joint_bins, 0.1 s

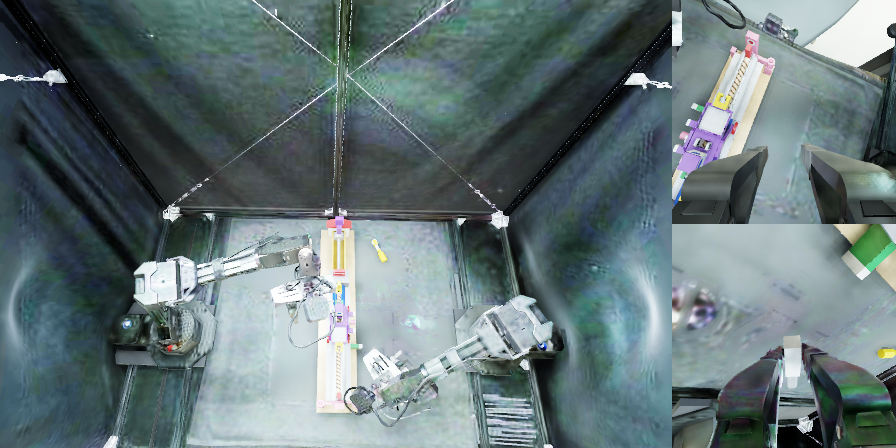R joints 26 10 17 -19 78 -5, -85 -151 112, 39 -12 -91, 72 65 22, 11. L joints 15 11 -19 -31 105 74, 1 83 280, -52 3 -86, -33 91 23, 28. Camera -208 17 1216, 45 -1 -89, 2 -100 2

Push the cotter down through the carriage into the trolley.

129 129 125 125 130 126 0 129 130 127 123 129 127 121
